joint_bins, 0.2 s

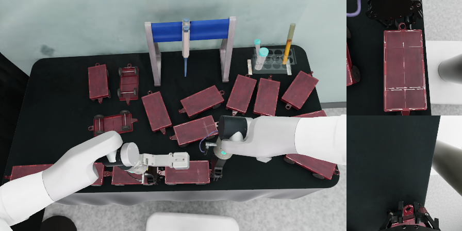R joints 96 26 -128 -94 -117 -39 -40, 302 -65 38, -28 16 -95, -96 -5 27, 18. L joints -46 56 73 -117 -12 52 -48, 291 116 42, 2 -31 -95, -100 -5 -1, 18. Camera 142 2 886, 39 8 -92, 5 -100 -7

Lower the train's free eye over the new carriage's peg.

128 128 128 128 128 128 128 0 128 128 128 128 128 128 128 0
